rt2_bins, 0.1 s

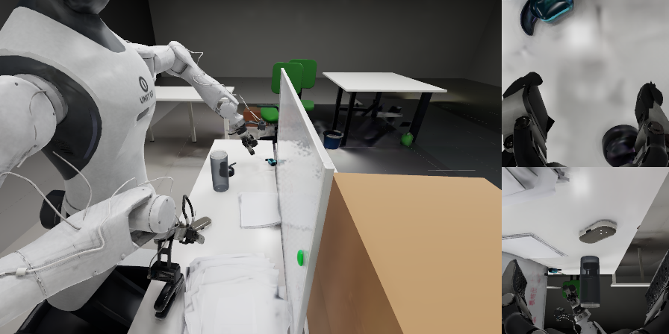R 192 -82 107, 5 50 -86, -99 10 0, 119. L 378 541 109, 49 -3 -87, -1 -100 3, 84. Camera 418 -589 646, -4 87 -49, 100 5 0

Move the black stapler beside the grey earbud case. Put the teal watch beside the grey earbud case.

0 128 124 127 125 128 128 1 130 128 127 129 126 127 76
